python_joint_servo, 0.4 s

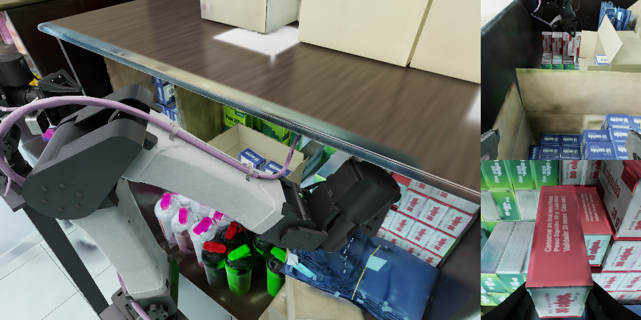R joints -43 83 43 13 -41 -19, 360 -500 207, 94 1 -34, 1 -100 0, 34. L joints -27 29 9 20 42 90, 160 100 248, 34 -94 0, -1 0 -100, 89. Camera -81 -580 611, 58 50 -65, 64 -77 -1
right.servo_j([-0.753, 1.443, 0.745, 0.227, -0.712, -0.323])
right.gripper.move(0.034)
left.servo_j([-0.475, 0.513, 0.158, 0.353, 0.739, 1.567])
left.gripper.move(0.089)

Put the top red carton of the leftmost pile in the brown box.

right.servo_j([-0.910, 1.186, 0.652, -0.060, -0.878, -0.461])
right.gripper.move(0.029)
left.servo_j([-0.661, 0.601, 0.229, 0.318, 0.549, 1.598])
left.gripper.move(0.084)
